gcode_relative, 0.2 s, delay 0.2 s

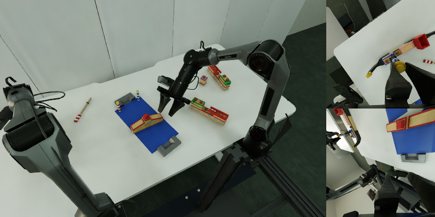R 243 -37 189, -26 68 -69, -22 -74 -64, 50. L 384 441 168, 7 23 -97, 85 -52 -6, 29. Camera -179 207 804, 55 -30 -78, -48 -88 0

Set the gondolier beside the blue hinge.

T1 G91 G1 X0.0 Y0.0 Z0.0 A0.0 B0.0 C0.0 S51.0
T2 G91 G1 X-1.5 Y1.6 Z-1.9 A0.0 B0.0 C0.0 S0.0
